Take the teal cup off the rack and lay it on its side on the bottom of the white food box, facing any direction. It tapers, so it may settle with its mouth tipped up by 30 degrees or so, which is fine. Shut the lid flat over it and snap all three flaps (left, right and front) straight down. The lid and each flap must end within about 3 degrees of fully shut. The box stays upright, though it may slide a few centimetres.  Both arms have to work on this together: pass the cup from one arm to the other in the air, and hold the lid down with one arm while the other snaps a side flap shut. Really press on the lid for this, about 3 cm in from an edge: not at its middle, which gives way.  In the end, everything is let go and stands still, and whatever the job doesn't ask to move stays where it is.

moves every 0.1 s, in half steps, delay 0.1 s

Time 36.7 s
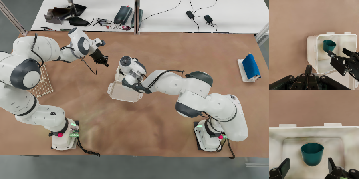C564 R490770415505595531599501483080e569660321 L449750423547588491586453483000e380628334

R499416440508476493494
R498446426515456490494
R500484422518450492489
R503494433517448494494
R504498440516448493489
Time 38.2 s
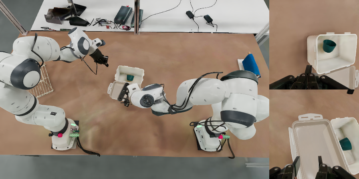C564 R486752360465582546538468587040e598634305 L449750423547588491586453483000e380628334

R488520464512460495500
R479532493508478498500
R478538515503494499500
R475534525
R477530517
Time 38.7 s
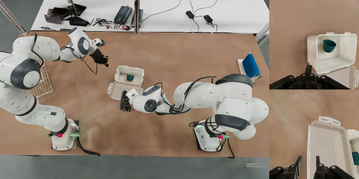C564 R482759355457580542516461591033e593637303 L449750423547588491586453483000e380628334

R489516512502500501467
R495504504502500501467
R499496502500500500471
R501498503500500500480
R502500505500500500490
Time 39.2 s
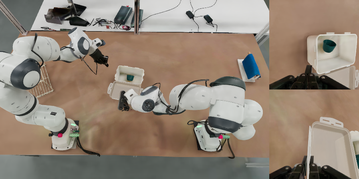C564 R480762357457580542516461591007e589640302 L449750423547588491586453483000e380628334

hold
hold
hold
hold
hold
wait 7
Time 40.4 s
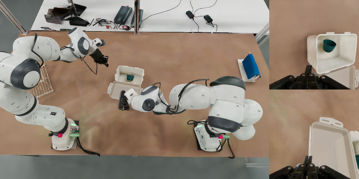C564 R480762357456580542516461591004e591639305 L449750423547588491586453483000e380628334

R503480504496502500497
R502458508490502501497
R504420521477500503497
R506438515482498504497
R507438520481496501497
R500460504486498501497
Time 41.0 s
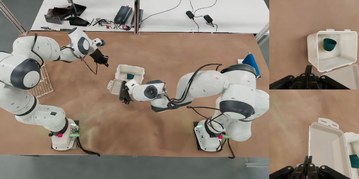C564 R481750362455583533518472594004e600633314 L449750423547588491586453483000e380628334

R501440526482498504497
R505446528485498503497
R508438543479498504497
R504452530485498503497
R510444556478496506497
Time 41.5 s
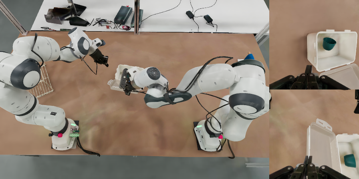C564 R483737371453586521519487597004e607631318 L449750423547588491586453483000e380628334

R513444576471498507497
R518444611464496507497
R520460621465496506497
R514496611467496507497
R512514610468496507497
